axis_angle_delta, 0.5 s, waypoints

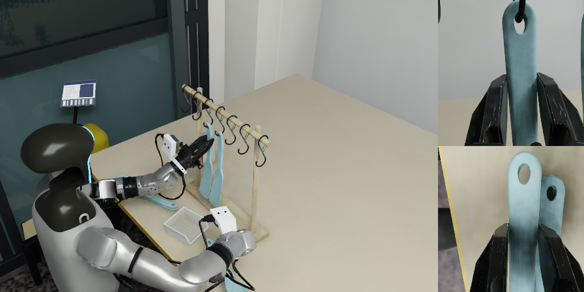R 291 -154 55, 3 62 -78, 96 -24 -15, 20. L 446 60 253, 86 -15 49, -18 -98 0, 20. Camera -218 -757 957, 54 62 -57, 76 -65 0

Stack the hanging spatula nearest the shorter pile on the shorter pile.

right position: 1.7 -1.0 -2.2; rotation: -0.96 -0.13 -0.26 0.8; gripper: 0.0
left position: -1.8 0.2 0.4; rotation: 0.34 0.93 -0.12 15.0; gripper: 0.0
